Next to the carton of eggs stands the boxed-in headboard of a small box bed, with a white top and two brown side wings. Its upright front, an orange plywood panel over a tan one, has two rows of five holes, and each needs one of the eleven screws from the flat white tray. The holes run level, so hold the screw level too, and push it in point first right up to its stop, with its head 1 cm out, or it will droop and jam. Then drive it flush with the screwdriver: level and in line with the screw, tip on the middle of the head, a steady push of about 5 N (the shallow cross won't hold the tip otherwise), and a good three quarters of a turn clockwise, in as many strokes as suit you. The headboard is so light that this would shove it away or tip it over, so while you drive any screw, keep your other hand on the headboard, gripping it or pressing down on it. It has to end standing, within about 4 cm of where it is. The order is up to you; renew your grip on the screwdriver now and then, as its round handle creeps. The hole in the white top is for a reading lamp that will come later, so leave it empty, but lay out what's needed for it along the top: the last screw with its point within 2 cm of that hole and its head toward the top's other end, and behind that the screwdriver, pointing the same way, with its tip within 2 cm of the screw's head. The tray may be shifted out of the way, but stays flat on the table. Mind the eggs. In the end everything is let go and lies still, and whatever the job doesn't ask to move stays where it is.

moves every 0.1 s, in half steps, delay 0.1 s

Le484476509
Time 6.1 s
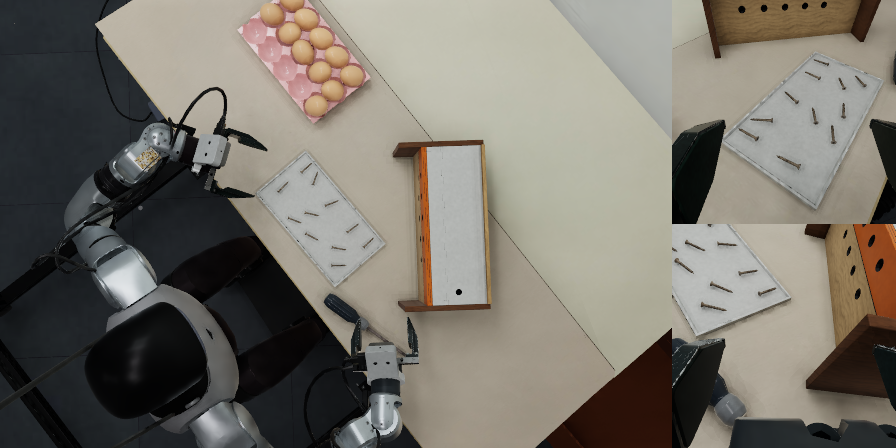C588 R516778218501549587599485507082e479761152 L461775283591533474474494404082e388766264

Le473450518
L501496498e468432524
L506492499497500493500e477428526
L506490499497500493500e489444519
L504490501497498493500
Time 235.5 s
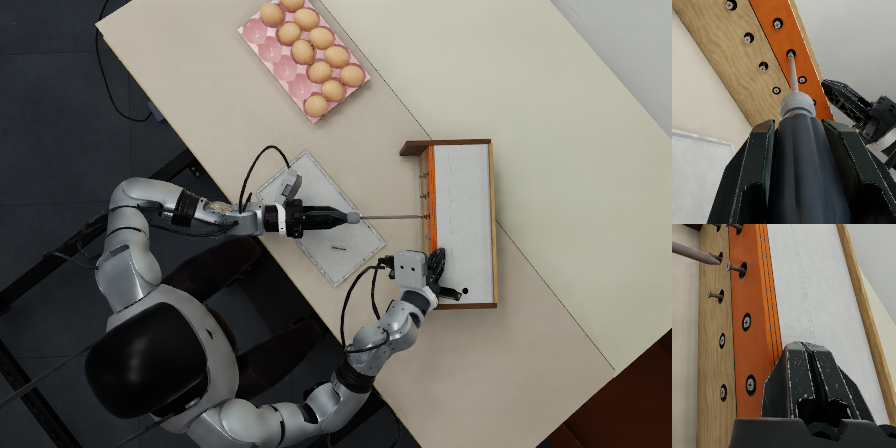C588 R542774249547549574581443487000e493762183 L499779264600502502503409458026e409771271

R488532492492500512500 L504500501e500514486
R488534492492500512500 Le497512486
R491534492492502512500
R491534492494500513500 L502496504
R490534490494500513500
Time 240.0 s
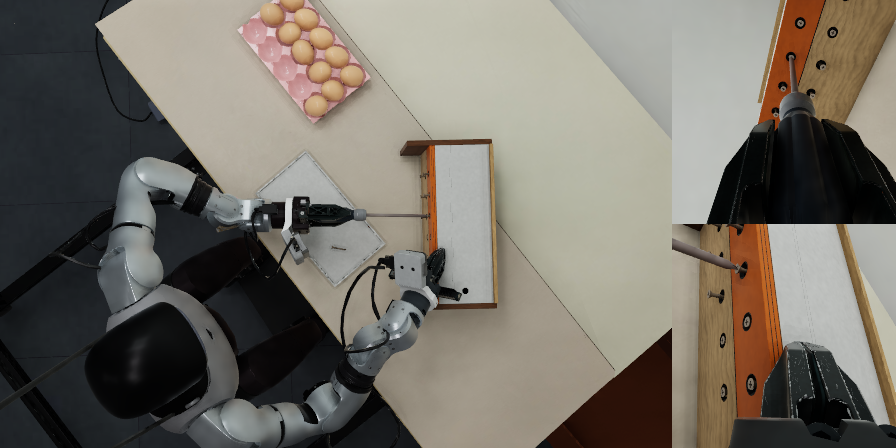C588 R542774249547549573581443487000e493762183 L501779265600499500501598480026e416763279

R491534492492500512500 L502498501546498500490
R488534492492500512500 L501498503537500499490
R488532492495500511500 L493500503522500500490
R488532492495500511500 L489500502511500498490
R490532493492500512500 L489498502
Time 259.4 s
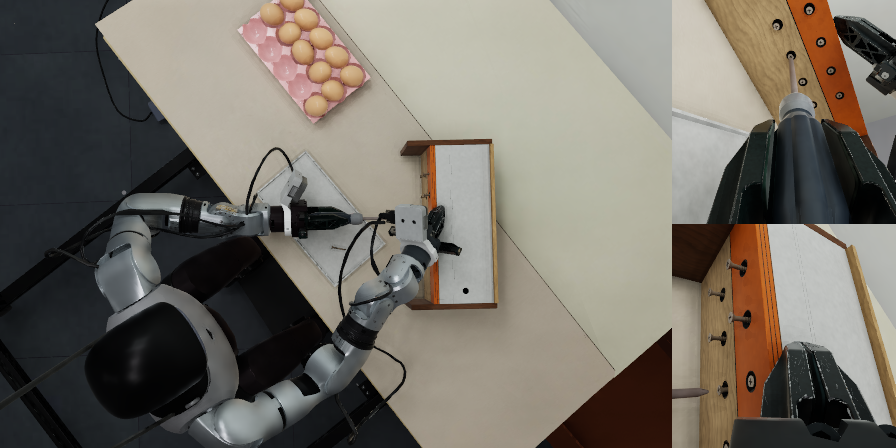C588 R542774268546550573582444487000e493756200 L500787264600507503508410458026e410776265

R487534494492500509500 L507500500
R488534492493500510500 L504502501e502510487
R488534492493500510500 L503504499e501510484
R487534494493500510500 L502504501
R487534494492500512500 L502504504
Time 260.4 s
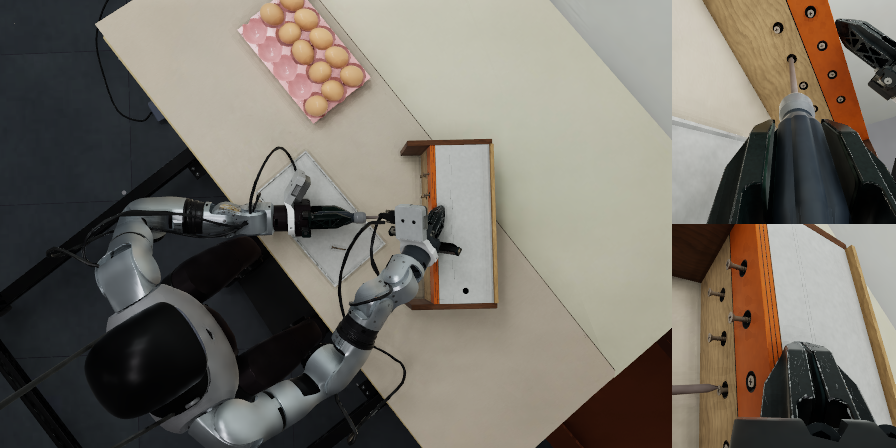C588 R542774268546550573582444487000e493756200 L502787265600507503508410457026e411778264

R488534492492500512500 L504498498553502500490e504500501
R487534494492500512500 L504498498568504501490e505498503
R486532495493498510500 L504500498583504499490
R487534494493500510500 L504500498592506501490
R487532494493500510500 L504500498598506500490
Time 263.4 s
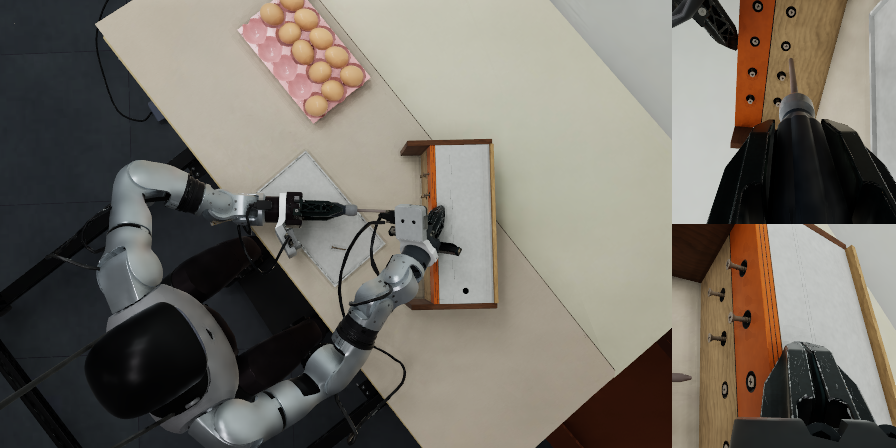C588 R542774268546550573582444487000e493756200 L498787267600506498494598484026e413764278

R487534494493500510500 L500492532488494496490
R490534493492500509500 L499492529488494496490
R488534492490500510500 L500492524491494496490
R487534494492500512500 L501492520455492495490
R487532494493500510500 L500494517419490495490
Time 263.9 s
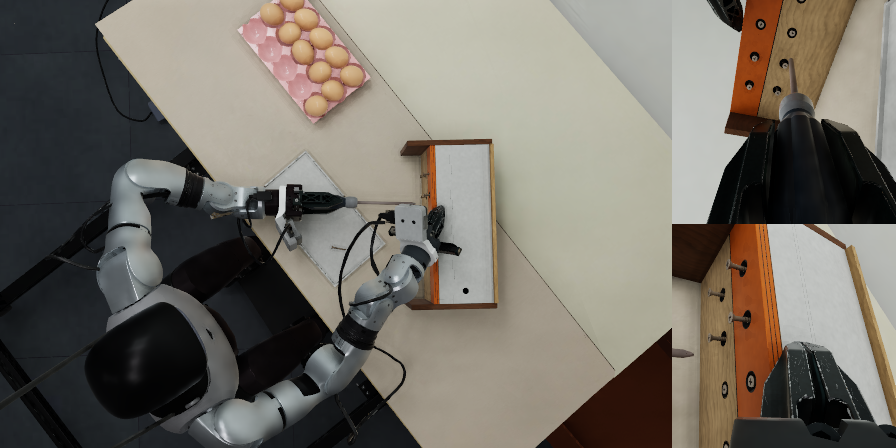C588 R542774268546550573582444487000e493756200 L497787271600506500494596472026e412764278

R489532495493500510500 L501492516392488494490
R487534494493500510500 L503488514385490494490
R487534494492500512500 L503488514385490494490
R486532495493498510500 L501488516386488492490
R487534494492500512500 L503488514386488492490
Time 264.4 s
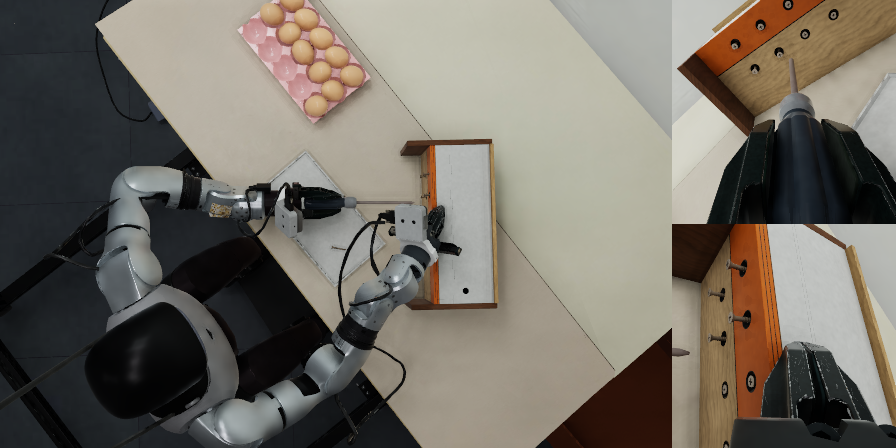C588 R542774268546550573582444487000e493756200 L497788271600506502498548412026e410767275

R487532494493500510500 L504488515385490494490
R487534494493500510500 L505488513384490492490
R487534494493500510500 L504488512384490492490
R488534492492500512500 L503490509385490494490
R487534494492500512500 L503494509385490494490
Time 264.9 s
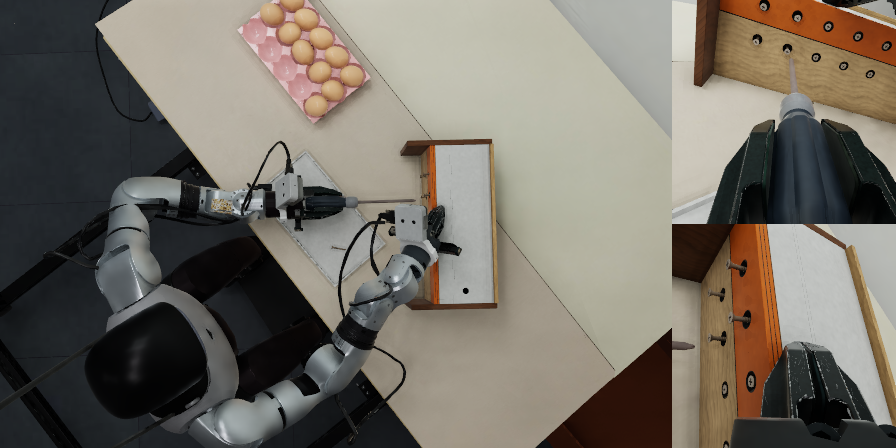C588 R542774268546550573582444487000e493756200 L498787272600507505507464407026e409771271

R487534494492500512500 L503494507385492494490
R490534493492500509500 L502494508385492494490
R487534494493500510500 L503492507425496496490
R487532494493498510500 L502492504463498497490
R487532494493498510500 L501494503492500497490
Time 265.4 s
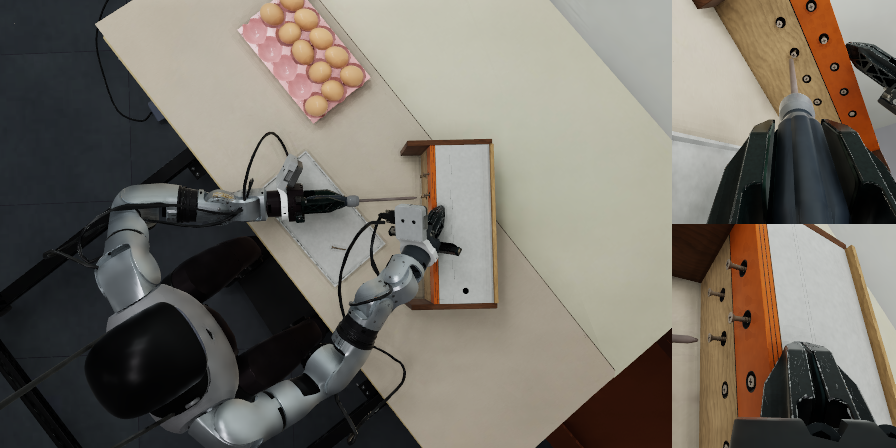C588 R542774268546550573582444487000e493756200 L498787272599508506510411456026e408773269

R487534494492500512500 L501494503
R489534495493500510500 L501496503
R490534493493500510500 L501496503
R489532495493500510500
R487532494493500510500
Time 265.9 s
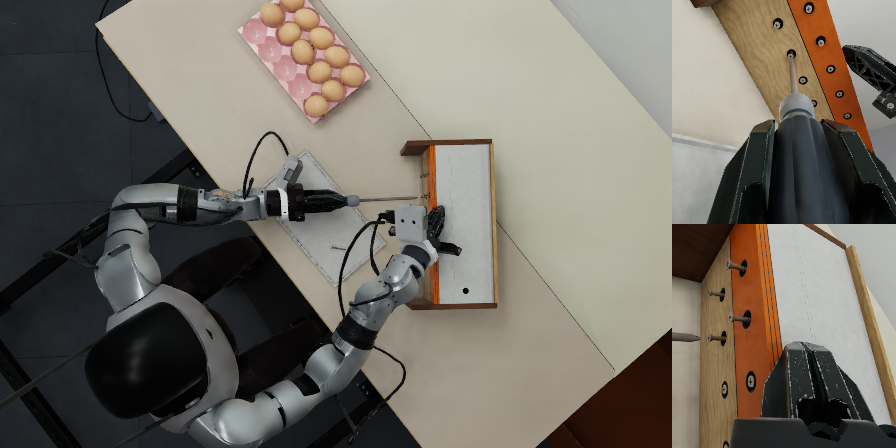C588 R542774268546550573582444487000e493756200 L498787272600507506509410457026e408773269

R487532494493500510500
R487530494493500510500
R488534492490500510500
R488534492490500510500
R488534492492500512500
R490534493493500510500
R490534493493500510500 L503502499
R489532495493500510500 L507502500499498502490
R487532494493500510500 L507502500
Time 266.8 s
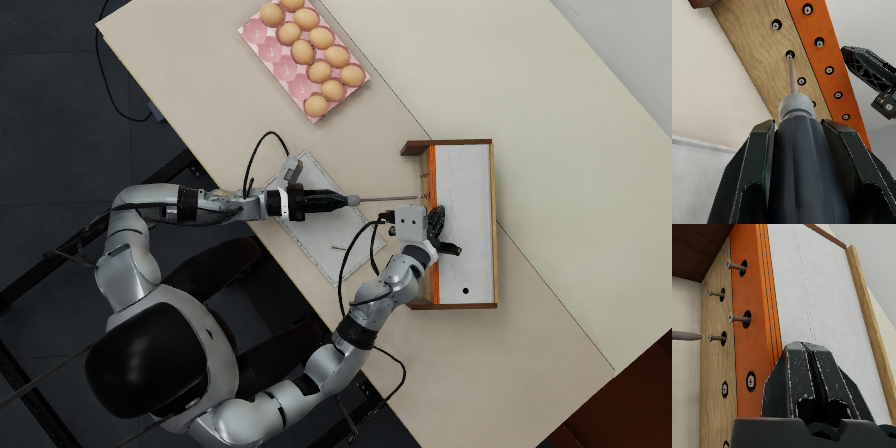C588 R542774268546550573582444487000e493756200 L499786272600507506509410458026e409774268

R487532494493500510500 L504502501e503514485
R487532494493500510500 Le500512486
R487534494493500510500
R490534493493500510500 L501500506
R488534492492500512500
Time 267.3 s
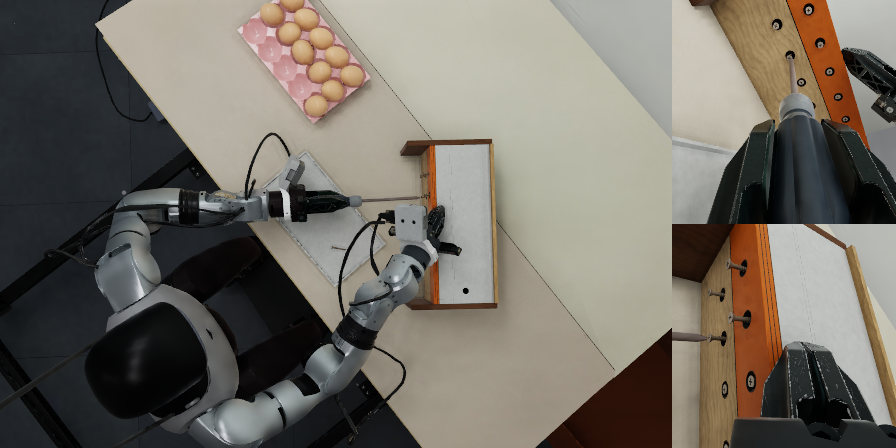C588 R542774268546550573582444487000e493756200 L499786272600507506509409459026e409775266

R487534494493500510500 L504500501
R487532494493500510500 L504500501
R490534493492500509500 Le503512485
R488534492492500512500 L502502497e502514480
R488534492493500510500
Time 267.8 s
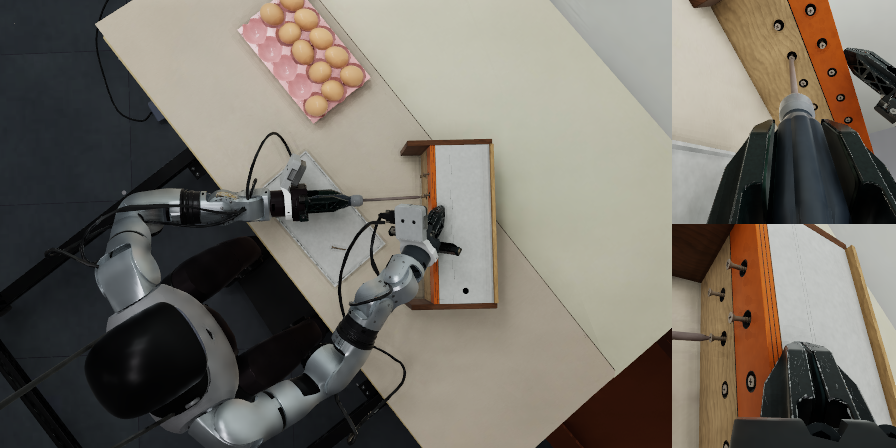C588 R542774268546550573582444487000e493756200 L500787272600508506510409459026e410776266

R487532494493500510500
R490534493493500510500
R490534493492500512500
R487534494493500510500
R487532494493500510500
R489530495492500509500
R490534493492500509500
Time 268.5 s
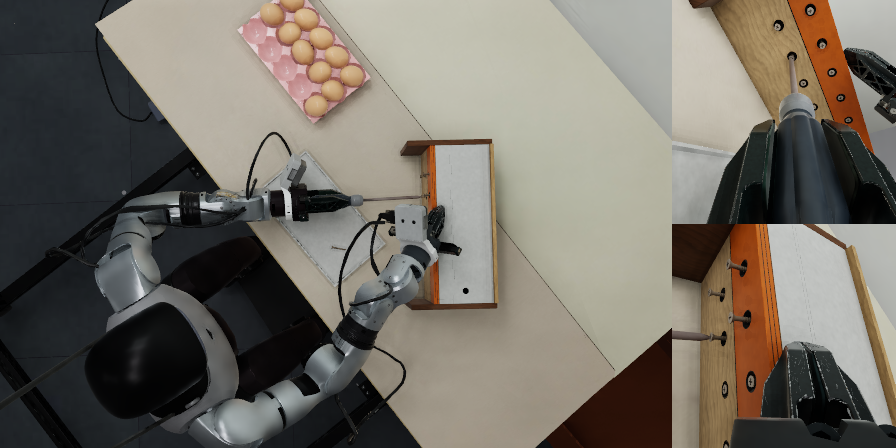C588 R542774268546550573582444487000e493756200 L500787272600508506510410458026e410777264

R487534494493500510500
R486530495493498510500
R489532495493500510500
R490534493493500510500
R489532495493500510500
R487532494493498510500
R487532494493498510500
R486530495493498510500 L502500501
R489532495492500509500 L503500499
R489532495492500509500 L503500499516500501490
R489532495493500510500 L503498499532502500490
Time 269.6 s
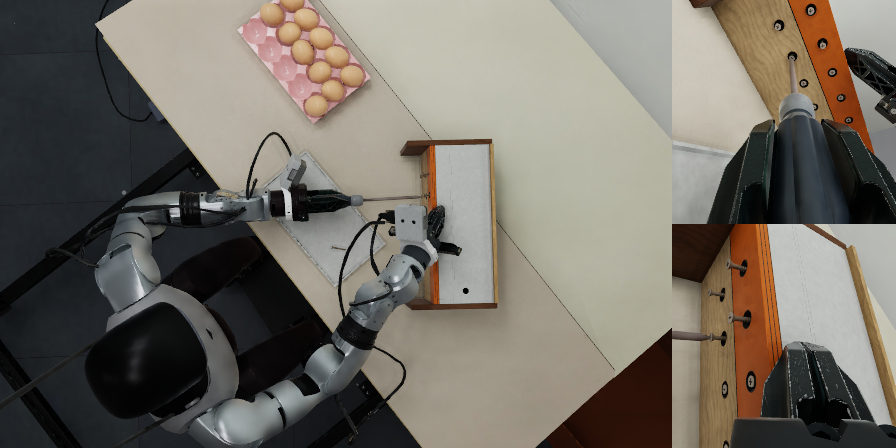C588 R542774268546550573582444487000e493756200 L500787272599508506510410458026e410777264

R487530494493500510500 L504498498555504502490
R487530494493500510500 L503498499571504503490
R487532494493500510500 L504498498588504503490
R490534493493500510500 L504498498597506504490
R490534493493500510500 L504498498603506503490
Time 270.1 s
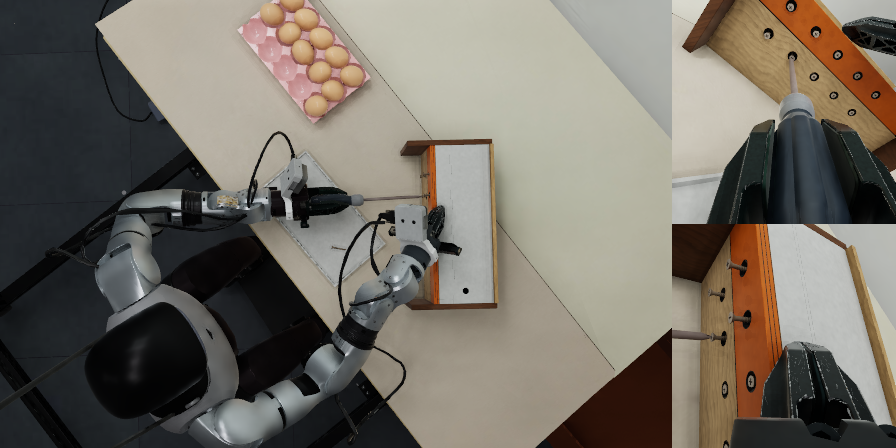C588 R542774268546550573582444487000e493756200 L500787273600506507509439421026e410776266

R487534494493500510500 L506498499603506503490
R487532494493500510500 L503498499603504503490
R487532494493500510500 L503498499604504504490
R488534492490500510500 L504496498600506503490
R488534492490500510500 L504498498595506503490
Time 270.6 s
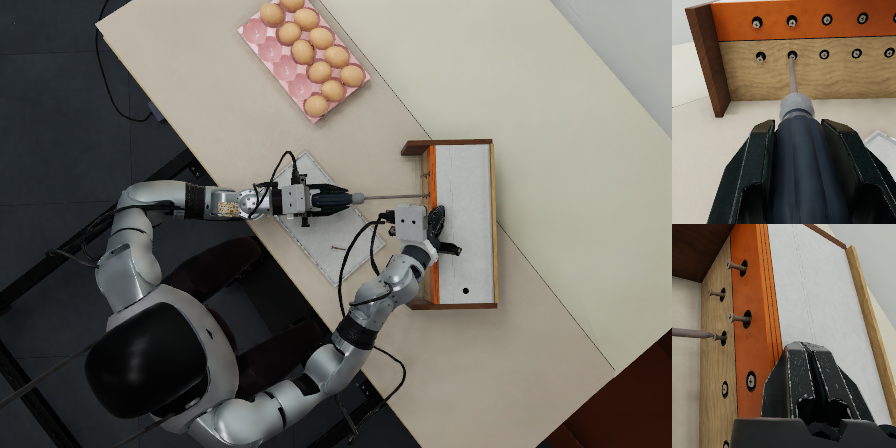C588 R542774268546550573582444487000e493756200 L501787273600505506505512401026e412773270

R488534492492500512500 L504498498591506502490
R490534493493500510500 L504498498588506503490
R490534493493500510500 L502498497585506503490
R487532494493500510500 L502498497583504504490
R487530494493500510500 L502498497579504501490
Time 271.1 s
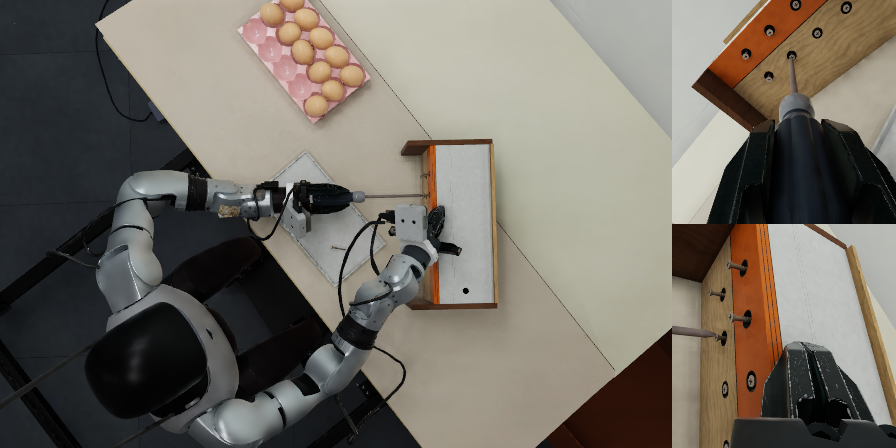C588 R542774268546550573582444487000e493756200 L501787273600504504500572430026e413769274

R487532494493500510500 L502498497577506502490
R488534492492500509500 L504498498574506502490
R490534493492500509500 L504496498572506501490
R488534492493500510500 L503496499565504501490
R488534492492500512500 L503496499559502502490
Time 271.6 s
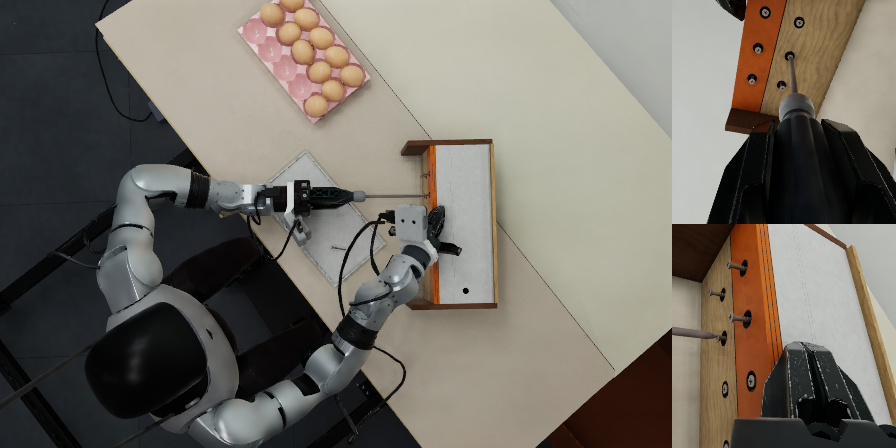C588 R542774268546550573582444487000e493756200 L501787273600505502496598479026e414766276

R487532494493500510500 L503496499546502500490
R488534492492500512500 L502494501537502499490
R490534493493500510500 L496496502522502500490
R488534492493500510500 L491494503511500498490
R487534494492500509500 L492494504
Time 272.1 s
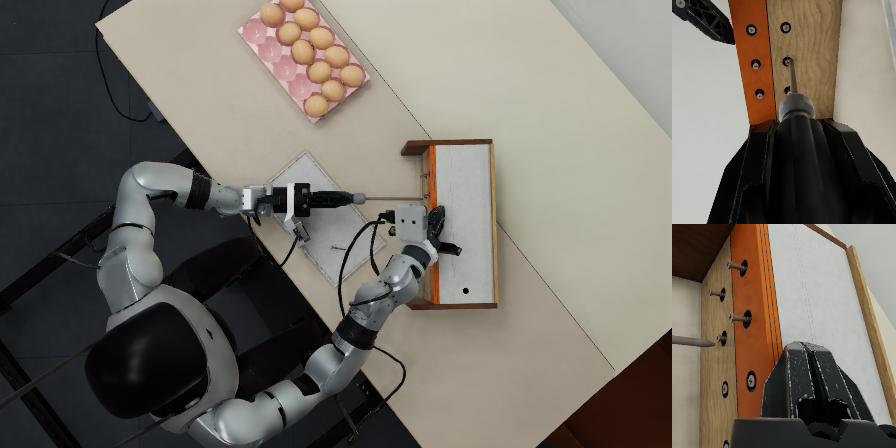C588 R542774268546550573582444487000e493756200 L501787272600506501494600507026e415765277

R487534494492500509500 L494496505456498496490
R490534493492500512500 L495494507411496495490
R490534493492500512500 L497492508378494493490
R487532494493500510500 L500488510369490492490
R487530494493500510500 L500486510368488491490
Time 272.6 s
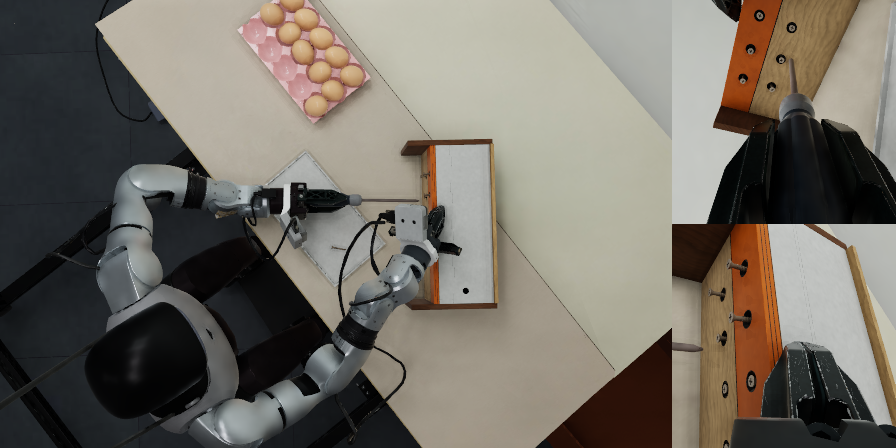C588 R542774268546550573582444487000e493756200 L500788272600506501495591458026e413767276

R489530495493500510500 L499486512369488492490
R488534492493500510500 L501486513370490490490
R488534492492500509500 L501486513370490490490
R487532494493500510500 L501488513369490492490
R490534493493500510500 L500488510369490492490
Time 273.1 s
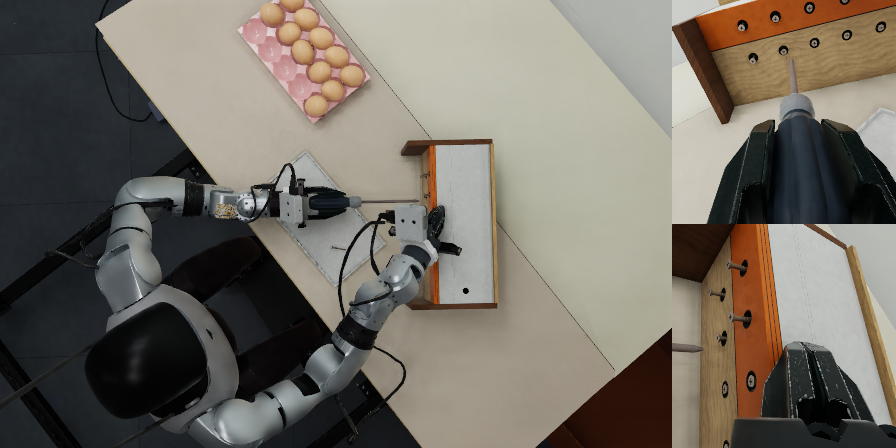C588 R542774268546550573582444487000e493756200 L499788272600506504503514401026e411772271

R490534493493500510500 L501488506369492492490
R488534492492500509500 L501492506369492492490
R487532494493500510500 L501492506369492492490
R487532494493500510500 L501492503369492492490
R490534493493500510500 L501492503414496494490
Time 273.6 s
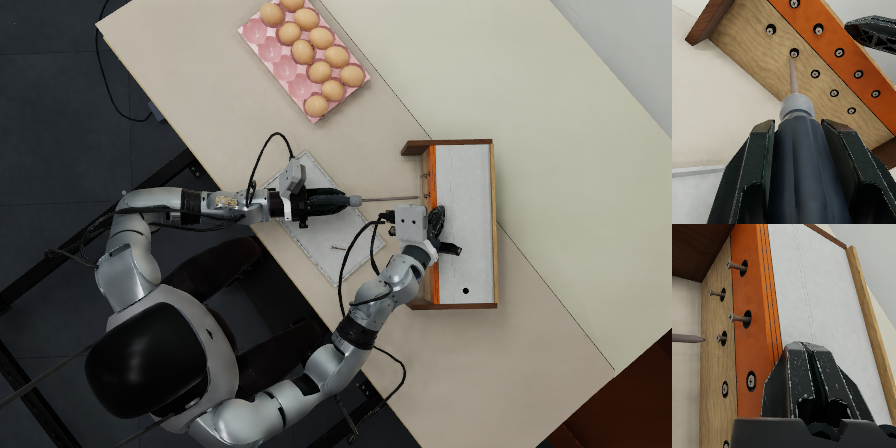C588 R542774268546550573582444487000e493756200 L500788272599508507510425435026e410775267

R490534493492500509500 L500492500459500496490
R488534492493500510500 L500494500491500499490
R487532494493500510500 L500496500e500504493
R487532494493500510500
R488534492490500510500
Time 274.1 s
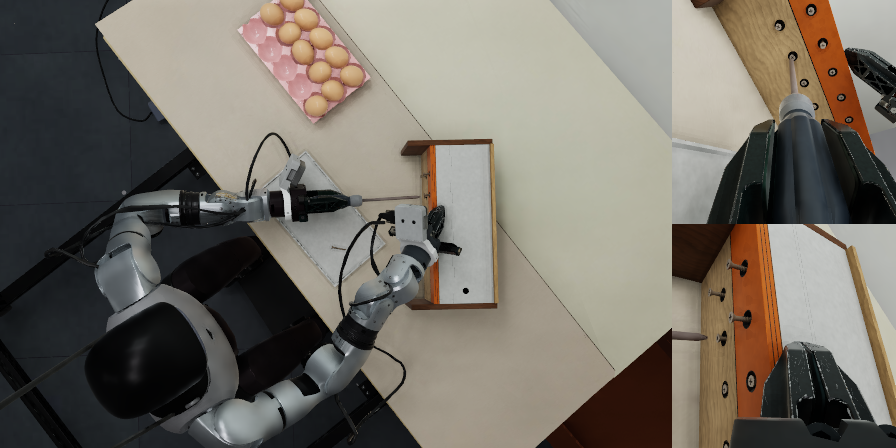C588 R542774268546550573582444487000e493756200 L500787272599508507510410459026e409776265

R488534492493500510500
R488534492492500512500
R490534493493500510500
R488534492490500510500
R487532494492500509500
R487532494493500510500
R490534493492500512500
R490534493492500512500 L503500499
R487534494493500510500 L506500499
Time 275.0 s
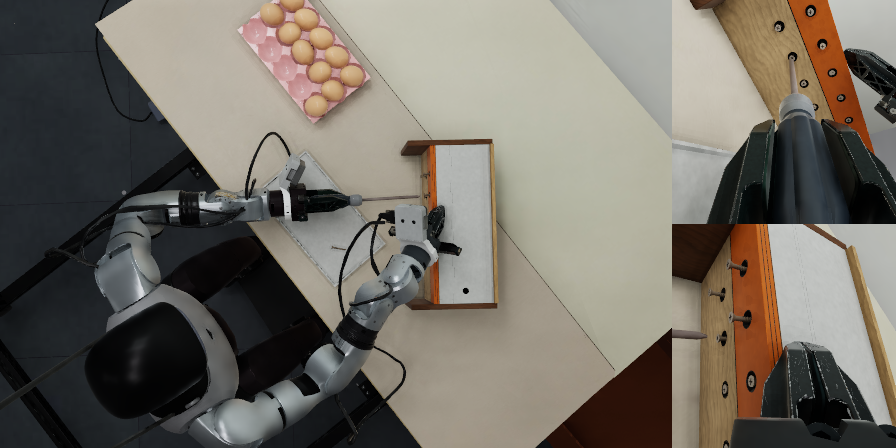C588 R542774268546550573582444487000e493756200 L500787273599508507510410458026e409777265

R487530494493500510500 L507500500
R489530495493500510500 L509500501
R488534492493500510500 L507500500
R488534492492500509500 L506500499e505510486
R487532494493500510500 Le505510486
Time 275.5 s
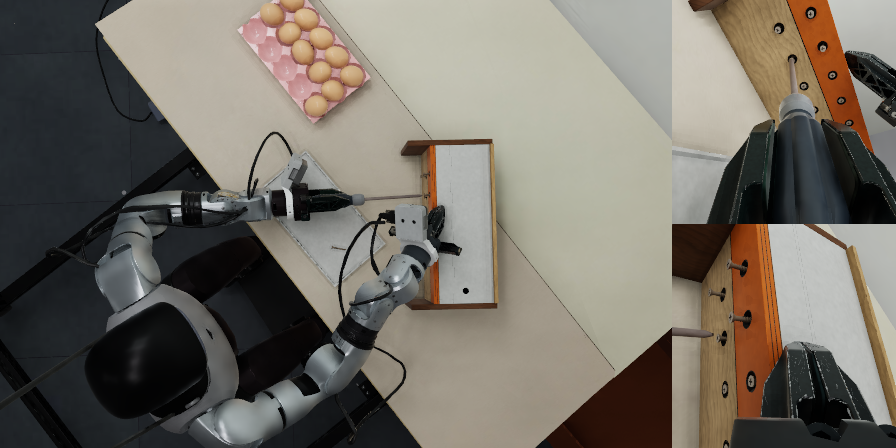C588 R542774268546550573582444487000e493756200 L501787273599508507510410458026e410777265

R488534492493500510500
R488534492493500510500 L499502504
R488534492492500509500
R488534492490500510500 L503502499
R488534492492500512500 L506500499
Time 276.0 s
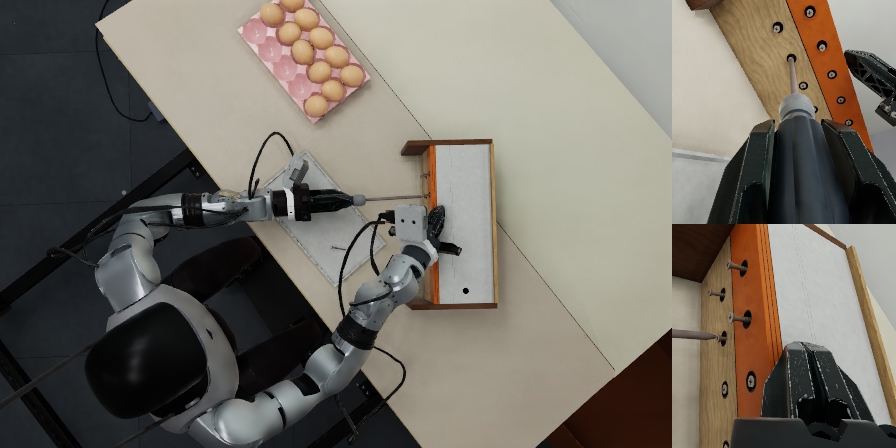C588 R542774268546550573582444487000e493756200 L501787273599508507510410458026e411778263

R490534493492500512500 L506500499514502500490
R490534493493500510500 L504496498532502500490
R487532494493500510500 L504496498555504502490
R487530494493500510500 L504496498569504502490
R487532494493500510500 L505498496587506502490
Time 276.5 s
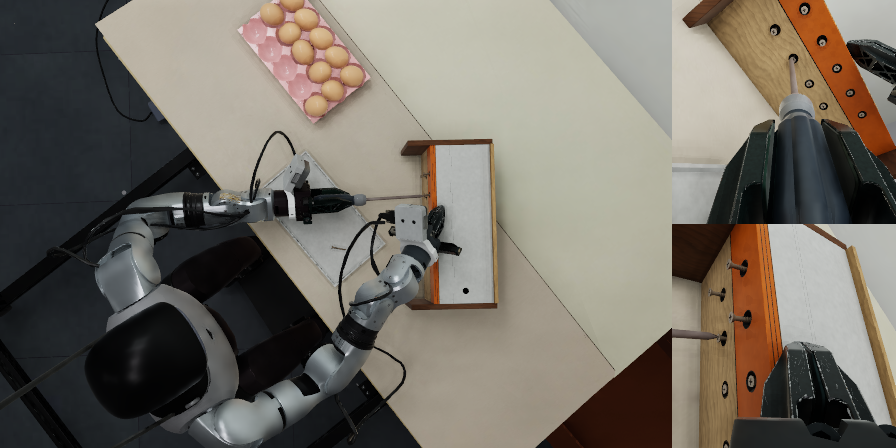C588 R542774268546550573582444487000e493756200 L502787273599507507510421440026e411777264

R488534492492500509500 L505498496597506501490
R490534493492500509500 L505498496603506503490
R488534492492500512500 L504496498604506504490
R488534492492500512500 L504496498604506504490
R487532494493500510500 L504496498603504503490
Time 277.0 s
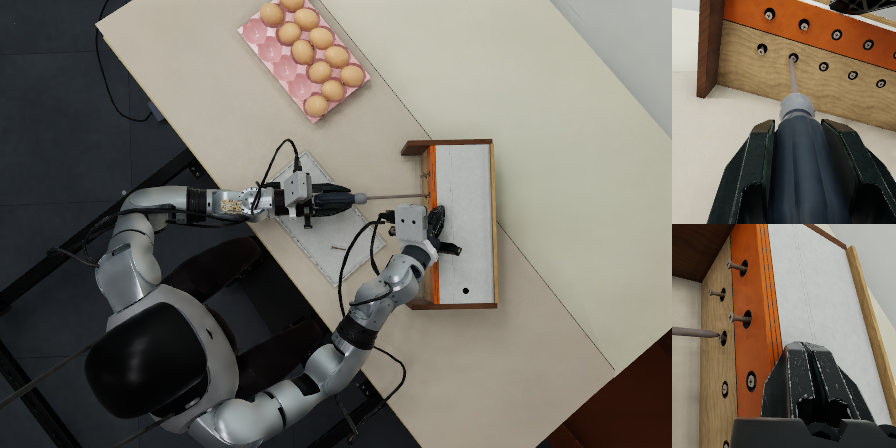C588 R542774268546550573582444487000e493756200 L502787273600505506507482402026e412775268

R490532493493500510500 L504498498598504502490
R490534493493500510500 L504498498595506503490
R488534492492500509500 L504498498591506502490
R487532494493500510500 L505498496588506503490
R487532494493500510500 L505498496584504502490
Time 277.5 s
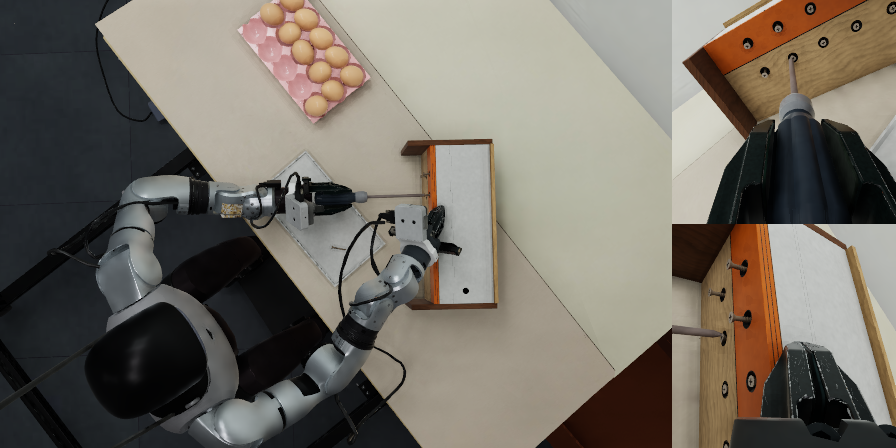C588 R542774268546550573582444487000e493756200 L502787273600504505502552414026e414771272

R488534492492500512500 L505498496583504504490
R488534492490500510500 L504498498578504503490
R488534492492500509500 L504498498578506503490
R490534493493500510500 L504498498574506502490
R490534493493500510500 L504496498572504501490
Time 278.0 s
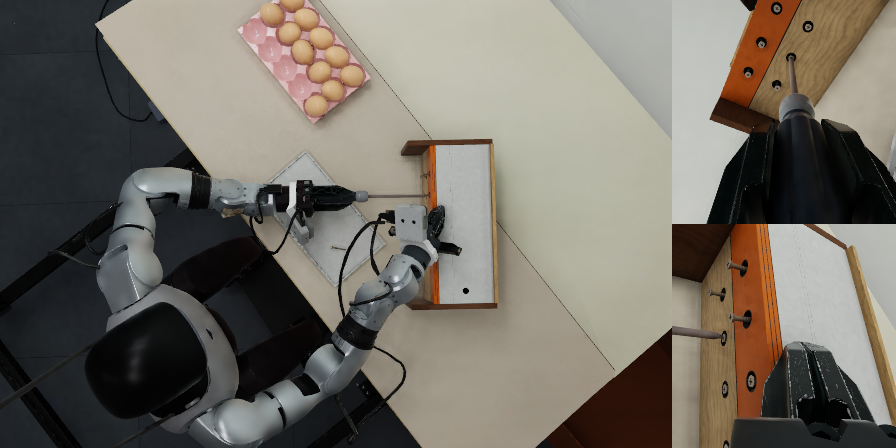C588 R542774268546550573582444487000e493756200 L502787273600505502497591459026e415768275

R490534493493500510500 L503496499563502500490
R487530494493500510500 L503492502559500499490
R487532494493500510500 L503492507547500499490
R487532494493500510500 L503492507537500499490
R490534493493500510500 L495492507523500499490
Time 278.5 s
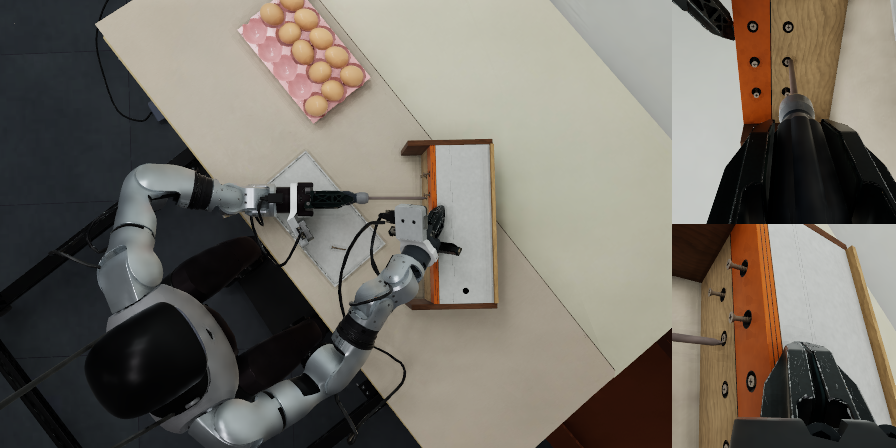C588 R542774268546550573582444487000e493756200 L503787272600506501494600501026e415766277

R488534492490500510500 L489494505511500498490
R488534492492500509500 L476480503492500494490
R487532494493500510500 L467466502476498488490
R490534493493500510500 L478446504467498484490
R490534493492500512500 L493438503464498482490
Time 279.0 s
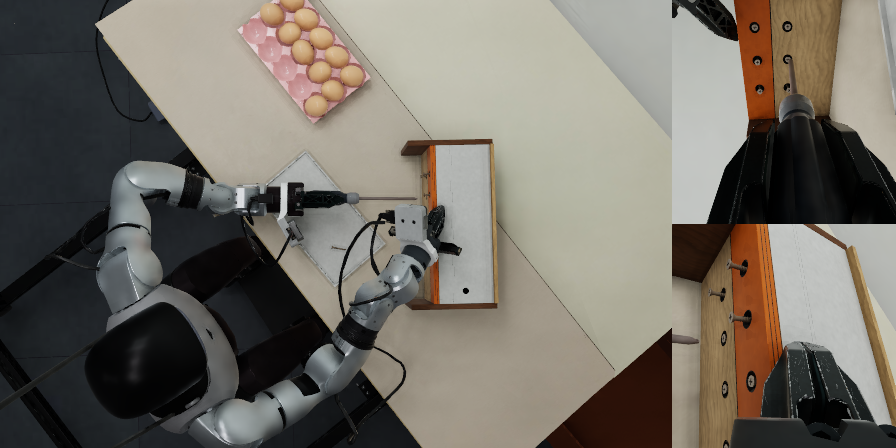C588 R542774268546550573582444487000e493756200 L498786272600505500495600500026e412765277

R488534492493500510500 L503454507434496486490
R487532494493500510500 L502474508405496490490
R487530494493500510500 L502484511385496491490
R488534492490500510500 L501486513379496492490
R488534492492500509500 L503486514379496492490
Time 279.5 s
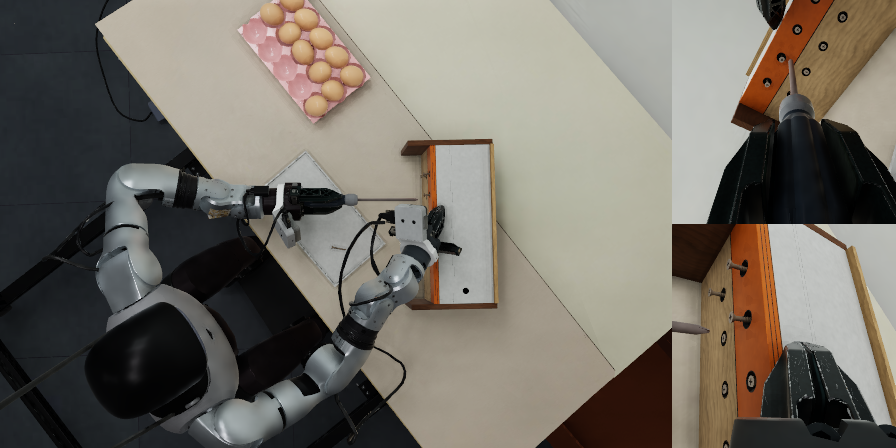C588 R542774268546550573582444487000e493756200 L497781271600500501501582442026e409766276

R490534493493500510500 L503486514379496492490
R490534493493500510500 L504486512379498492490
R488534492492500512500 L502488511379498492490
R487532494493500510500 L502488511379498492490
R487532494493500510500 L502488511381498493490
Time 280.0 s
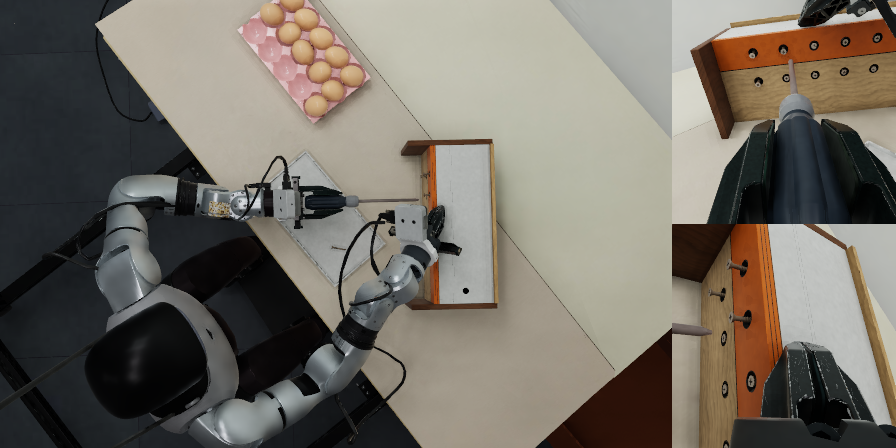C588 R542774268546550573582444487000e493756200 L498781271600500504504503400026e408771272

R490532493493500510500 L503488509381498493490
R488534492492500509500 L503494509380498495490
R488534492493500510500 L503494507378498493490
R487534494493500510500 L501492506378500493490
R490534493492500512500 L501492503421500494490
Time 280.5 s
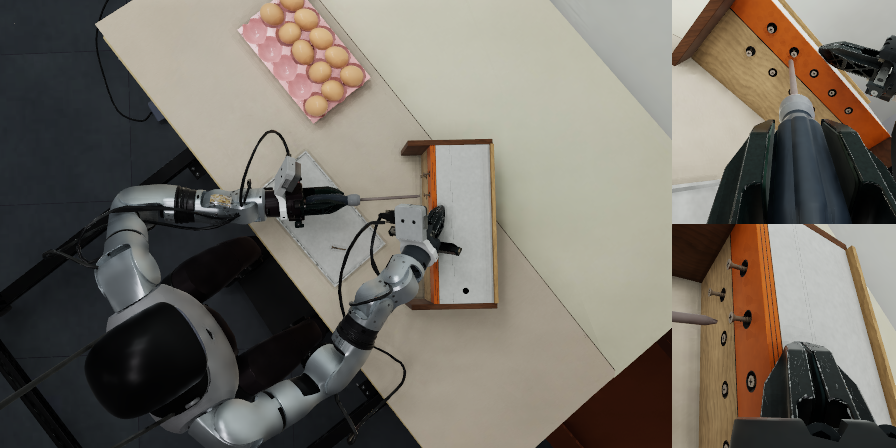C588 R542774268546550573582444487000e493756200 L498780272600502507506423437026e408774268

R490534493490500510500 L502492501465500495490e501510488
R487534494493500510500 L500494500492500497490
R487530494493500510500 L499496502
R489530495493500510500 L499496504
R488534492493500510500 L501496503
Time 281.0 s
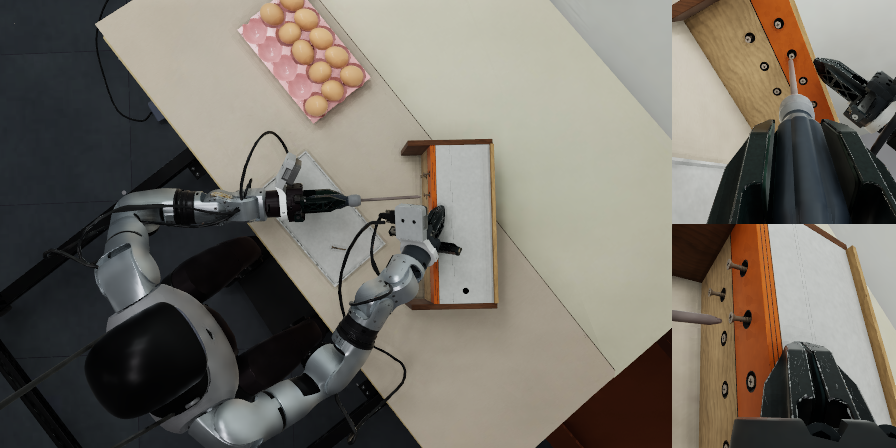C588 R542774268546550573582444487000e493756200 L499779272600502507504409458026e408775266

R488534492493500510500 L499498502
R487532494493500510500
R488534492492500509500
R488534492492500509500
R488534492492500512500
R488534492492500512500
R488534492492500512500
R490534493493500510500 L504500501
R490534493493500510500 L506500502
R487532494493500510500 L506500502
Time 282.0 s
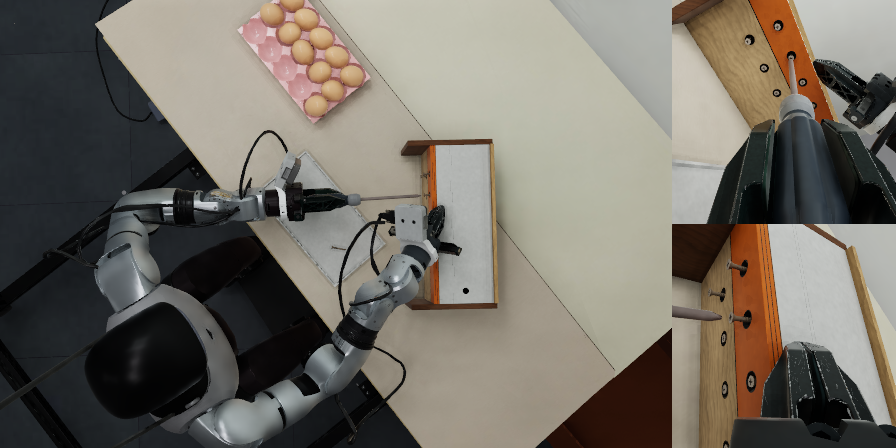C588 R542774268546550573582444487000e493756200 L499779273600502507504409458026e408776266

R487530494493500510500 L504500501
R487532494493500510500 Le505510486
R488534492490500510500 Le505510486
R488534492490500510500 L502502501
R488534492492500512500 L501504503
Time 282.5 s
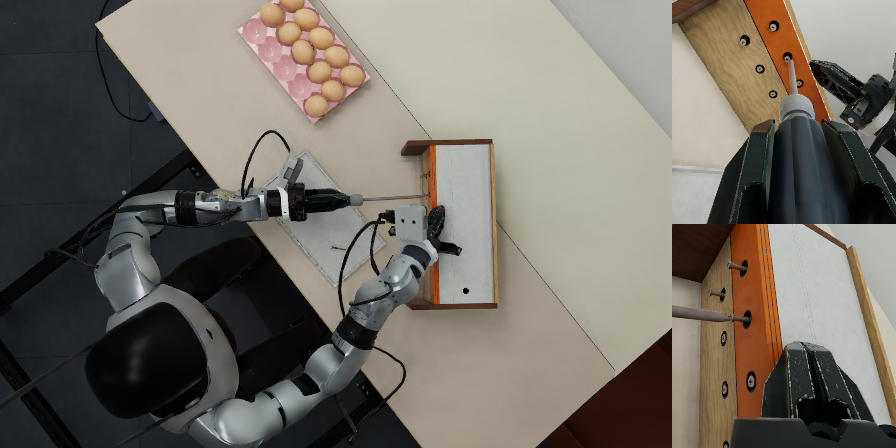C588 R542774268546550573582444487000e493756200 L500779272600501506503409458026e409777265

R490534493493500510500 L503502499
R490534493493500510500 L503500499
R487532494493500510500 L503500499
R487530494493500510500 L504500498e506512485
R487532494493500510500 L504498498e506512485
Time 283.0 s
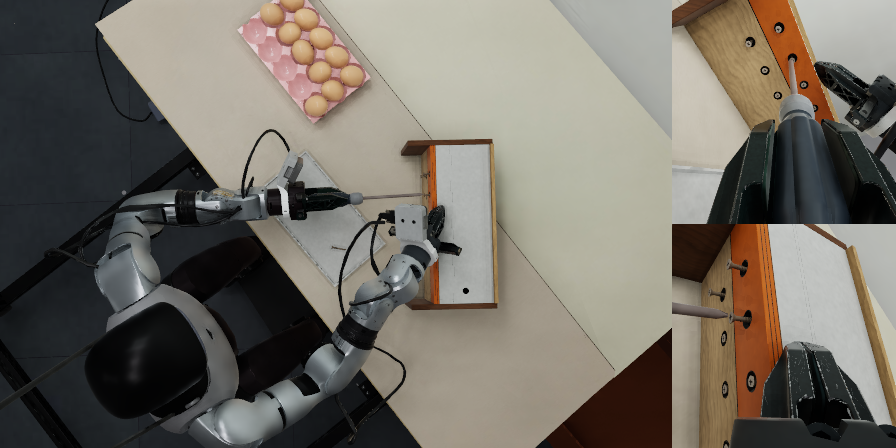C588 R542774268546550573582444487000e493756200 L500779273600502507504409458026e409777265

R488534492492500509500
R488534492492500509500
R488534492493500510500
R490534493492500512500
R490534493492500512500
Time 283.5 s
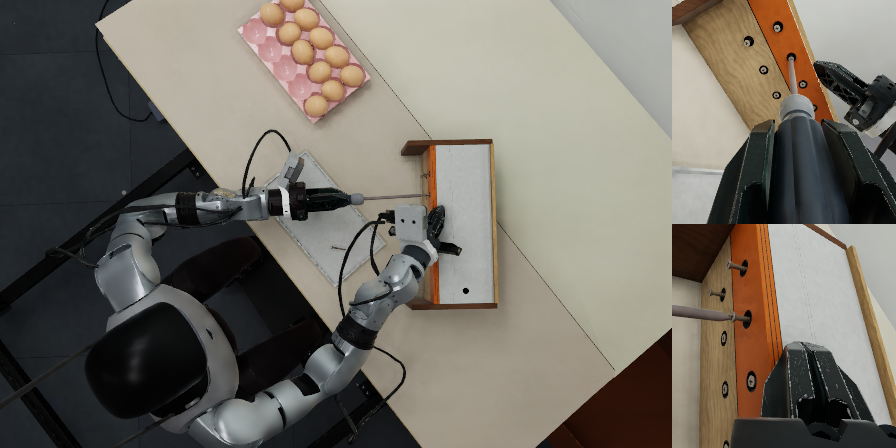C588 R542774268546550573582444487000e493756200 L500779273600502507504409458026e409778263

R488534492493500510500
R487530494493500510500
R487532494493500510500
R488534492492500509500
R488534492493500510500
R488534492493500510500
R488534492492500512500
R488534492490500510500 L501502498
R488534492490500510500 L503502499
R490534493493500510500 L503500499516500499490
R490534493493500510500 L503500499532500500490
